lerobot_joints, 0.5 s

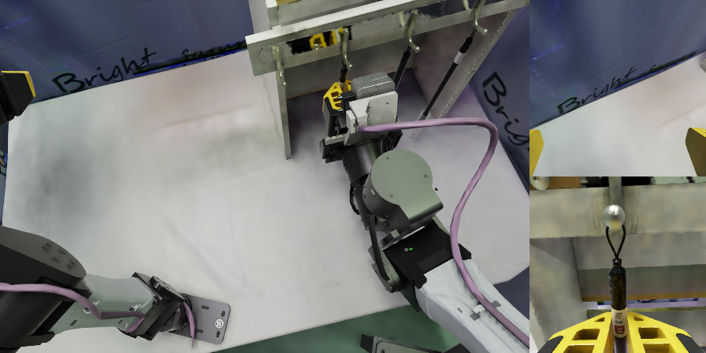R joints 40 73 37 35 15 0, 342 0 269, 91 42 -1, 42 -91 0, 8. L joints 63 91 93 -60 49 49, 277 498 292, 83 -4 -56, -3 -100 3, 94. Camera 55 -4 713, 31 17 -94, 22 -97 -10
{"right_j1.pos": 39.8, "right_j2.pos": 72.8, "right_j3.pos": 36.9, "right_j4.pos": 35.4, "right_j5.pos": 14.9, "right_j6.pos": 0.1, "right_grip.pos": 8, "left_j1.pos": 63.2, "left_j2.pos": 91.5, "left_j3.pos": 93.5, "left_j4.pos": -60.4, "left_j5.pos": 49.3, "left_j6.pos": 48.9, "left_grip.pos": 100}

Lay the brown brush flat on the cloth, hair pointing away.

{"right_j1.pos": 40.7, "right_j2.pos": 69.7, "right_j3.pos": 37.0, "right_j4.pos": 32.2, "right_j5.pos": 15.8, "right_j6.pos": 0.1, "right_grip.pos": 0, "left_j1.pos": 63.2, "left_j2.pos": 91.5, "left_j3.pos": 93.5, "left_j4.pos": -60.4, "left_j5.pos": 49.3, "left_j6.pos": 48.9, "left_grip.pos": 100}
